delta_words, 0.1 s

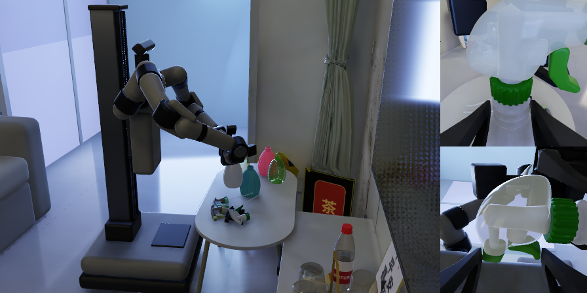R 19 615 1698, -23 -2 97, 5 100 3, 56. L 56 676 1718, 13 11 -99, -99 -3 -14, 39. Camera 876, 0 34 94, 100 0 0

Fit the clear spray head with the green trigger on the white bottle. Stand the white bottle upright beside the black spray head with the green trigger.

R right 2 up 2 near 6 tipnear 1 open 14 L up 2 near 1 tipnear 1 close 21
